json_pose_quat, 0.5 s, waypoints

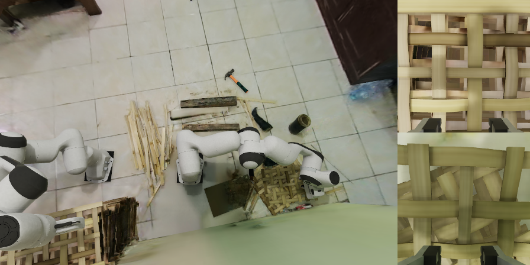R -129 -1011 93, -4 15 -99, -99 -14 2, 34. L -336 112 706, -14 11 -98, -24 96 14, 40. Camera -204 -366 1538, 26 0 -97, 2 -100 0
{"right": {"position": [-0.129, -1.011, 0.093], "rotation": [0.046, -0.752, 0.654, 0.065], "gripper": 0.034}, "left": {"position": [-0.336, 0.112, 0.706], "rotation": [0.061, 0.124, -0.988, -0.065], "gripper": 0.040}}

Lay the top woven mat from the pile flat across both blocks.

{"right": {"position": [-0.130, -1.017, 0.075], "rotation": [0.048, -0.745, 0.663, 0.055], "gripper": 0.033}, "left": {"position": [-0.335, 0.112, 0.706], "rotation": [0.061, 0.124, -0.988, -0.064], "gripper": 0.042}}
